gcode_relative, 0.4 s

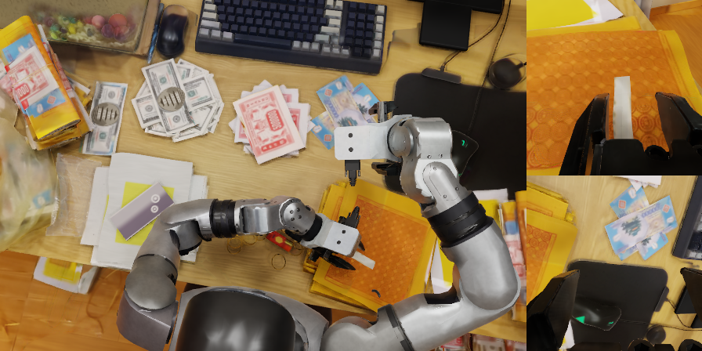R 324 -142 204, 26 17 -95, 93 24 29, 75. L 146 -167 50, -28 -81 -51, -95 32 2, 34. Camera 80 -8 944, 20 4 -98, 19 -98 0

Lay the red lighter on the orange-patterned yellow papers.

T1 G91 G1 X0.0 Y0.0 Z0.0 A0.0 B0.0 C0.0 S76.0
T2 G91 G1 X1.2 Y3.5 Z12.5 A0.1 B-0.1 C0.1 S41.8
